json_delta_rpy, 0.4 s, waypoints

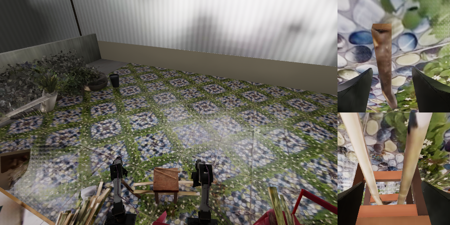R 370 -262 214, -2 5 -100, -100 -6 2, 86. L 473 459 66, 5 4 -100, 78 -63 1, 58. Camera -566 -86 1649, 82 5 -57, 6 -100 0

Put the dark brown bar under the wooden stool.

{"right": {"position": {"x": -1.2, "y": -0.3, "z": -0.7}, "rotation": {"roll": -0.1, "pitch": 0.2, "yaw": 0.0}, "grip": 1.00}, "left": {"position": {"x": -11.7, "y": 14.8, "z": -60.1}, "rotation": {"roll": 0.7, "pitch": 1.6, "yaw": 0.5}, "grip": 0.68}}
